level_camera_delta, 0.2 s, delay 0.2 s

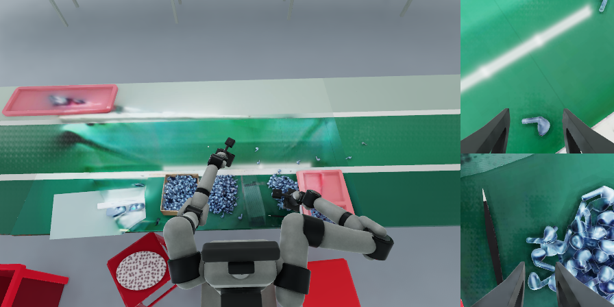R 246 1215 453, -30 95 7, 22 0 98, 25. L -32 1200 728, 33 79 52, 85 -1 -53, 43. Camera 1260, -2 85 53, 100 2 0

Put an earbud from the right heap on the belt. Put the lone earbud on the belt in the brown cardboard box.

R500501498501500500499 L502509504501498501499
